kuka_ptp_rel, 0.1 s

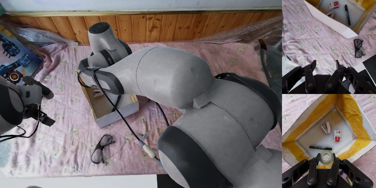R joints 39 33 -3 -94 2 127 -42, 547 106 128, 0 0 -100, 98 -21 0, 47. L joints 44 -34 -35 -162 -30 132 64, 350 364 192, 7 -4 -100, -53 -85 0, 71. Camera 110 -26 845, 48 0 -88, 0 -100 0

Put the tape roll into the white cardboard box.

R: PTP_REL {A1 0.69, A2 1.43, A3 0.10, A4 0.66, A5 0.01, A6 0.77, A7 1.58}
R: GRIP(6.8)
L: GRIP(71.5)
